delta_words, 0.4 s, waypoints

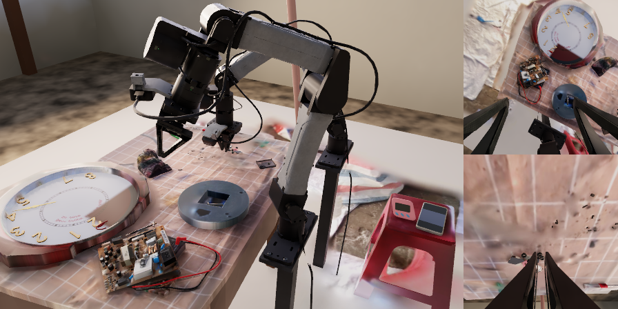R -27 623 1140, 0 100 1, -89 -1 45, 14. L -131 348 676, -46 89 0, -2 -2 100, 98. Camera 644, 0 50 87, 100 1 0

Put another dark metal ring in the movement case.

R right 1 down 8 near 1 tipnear 1 close 1 L right 0
